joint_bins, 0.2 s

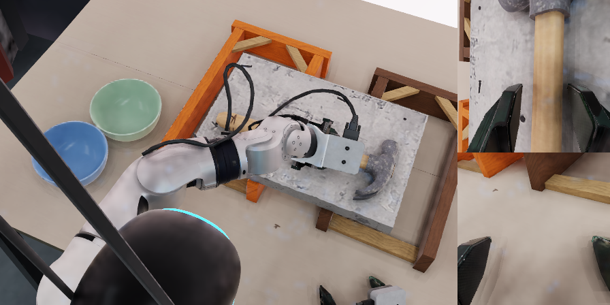R joints 4 -25 -6 -9 24 16 41, 265 -145 21, 70 65 -30, 61 -76 -21, 82. L joints -99 19 -83 45 -29 30 -30, 438 -43 107, 54 -38 -75, -82 -5 -56, 36. Camera -99 -105 893, 49 23 -84, 42 -91 0

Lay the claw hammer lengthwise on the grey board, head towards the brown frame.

128 128 128 128 128 128 128 255 125 137 129 111 125 136 129 111
